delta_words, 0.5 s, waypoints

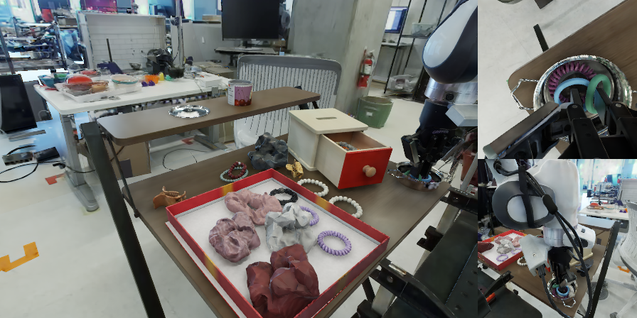R 433 301 557, 1 100 0, -99 1 -16, 21. Camera 336, 2 46 89, 100 -4 0

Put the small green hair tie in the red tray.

R left 1 down 3 away 2 tipaway 0 close 1
